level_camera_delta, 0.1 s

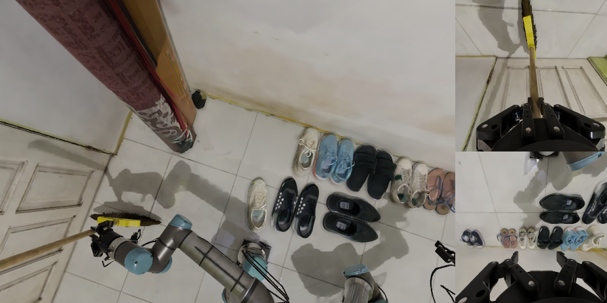R 871 1058 -220, 16 87 46, -95 2 31, 88. L -523 1024 -160, -80 56 21, -28 -4 -96, 22. Camera 1481, 0 99 15, 100 0 0

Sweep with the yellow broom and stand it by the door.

L502498500500500511479
